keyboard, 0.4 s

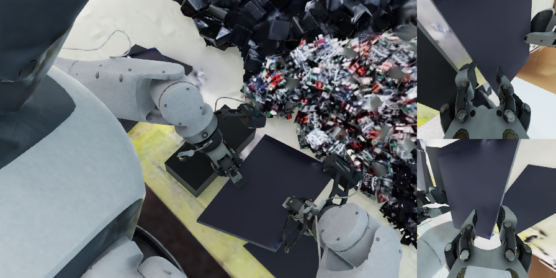R 180 873 246, -21 87 45, 78 43 -46, 47. L 58 876 321, 48 82 -32, 37 -52 -77, 40. Camera 987, 0 91 42, 100 0 0

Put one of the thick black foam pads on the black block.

R> a64 w64 e3 x3 L> a60 f1 w69 e3 x2
